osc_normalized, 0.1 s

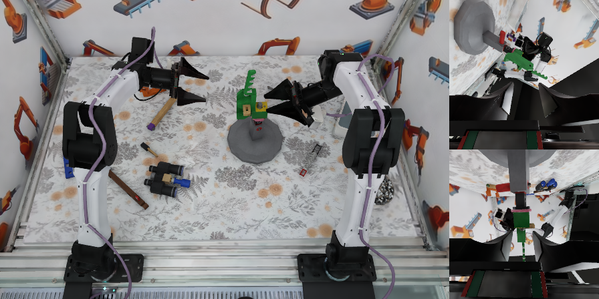R 404 -139 192, -6 82 -57, -100 -3 5, 48. L 444 51 211, 1 -98 -20, 52 -17 84, 59. Camera -177 -3 948, 50 -1 -87, 0 -100 1

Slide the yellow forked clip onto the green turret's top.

[-0.002, -0.002, 0.007, -0.012, -0.020, 0.007, -0.03, 0.000, 0.000, 0.000, 0.000, 0.000, 0.000, -0.30]
